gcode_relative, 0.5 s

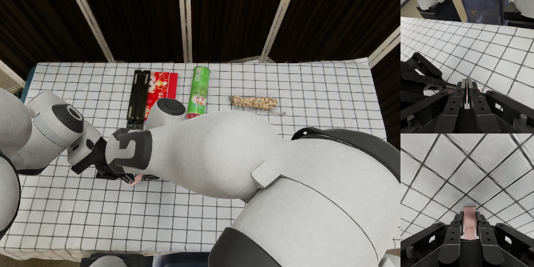R 323 180 39, -31 34 -88, -74 -67 0, 17. L 299 218 72, -45 -60 -67, -54 77 -33, 2. Camera 166 -13 844, 35 2 -94, 5 -100 0

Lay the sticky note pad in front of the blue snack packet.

T1 G91 G1 X-1.0 Y0.4 Z0.2 A-0.1 B0.1 C0.1 S0.2
T2 G91 G1 X-4.5 Y5.0 Z18.9 A0.0 B0.1 C0.0 S0.2
